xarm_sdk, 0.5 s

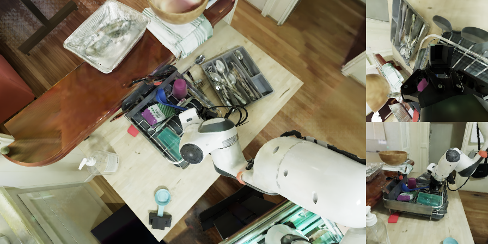R 618 25 105, 42 -43 -80, -49 63 -60, 44. Camera 442 217 915, 23 -13 -97, -49 -87 0
arm.set_servo_cartesian([617.9, 25.5, 105.0, -143.2, 2.8, -139.8])
arm.set_gripper_position(447)

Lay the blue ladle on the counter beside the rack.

arm.set_servo_cartesian([569.2, 27.4, 202.5, -150.4, -1.2, -133.0])
arm.set_gripper_position(43)
